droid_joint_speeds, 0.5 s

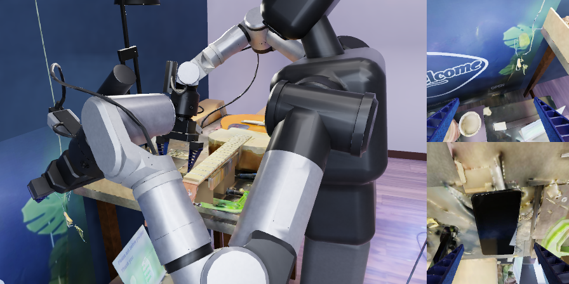R joints 60 -168 -57 -86 -143 45 35, 431 -89 66, 1 24 -97, -100 8 1, 93. L joints -14 48 29 -131 59 89 83, 437 327 185, 77 -19 -61, -26 -97 -2, 103. Camera -76 765 502, 38 -86 -34, -91 -41 0

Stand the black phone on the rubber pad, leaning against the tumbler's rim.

[0.19, -0.14, 0.01, 0.09, 0.02, -0.16, -0.02, 0.16, 0.00, 0.00, 0.00, 0.00, 0.00, 0.00, 0.00, 0.00]
